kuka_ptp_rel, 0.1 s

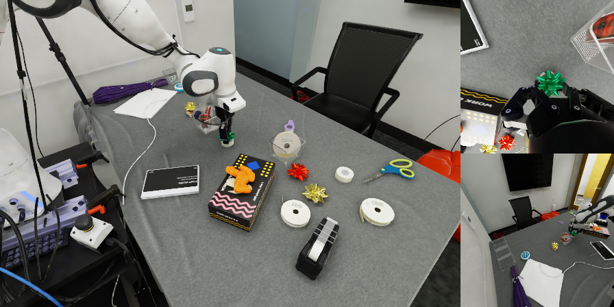R joints -2 44 -9 -101 11 145 26, 648 -111 32, 0 1 -100, 72 70 1, 62. Camera 258 -721 611, 40 61 -68, 81 -59 -5

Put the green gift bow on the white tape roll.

PTP_REL {A1 0.02, A2 0.01, A3 -0.03, A4 0.06, A5 0.02, A6 -0.05, A7 -0.02}
GRIP(61.6)
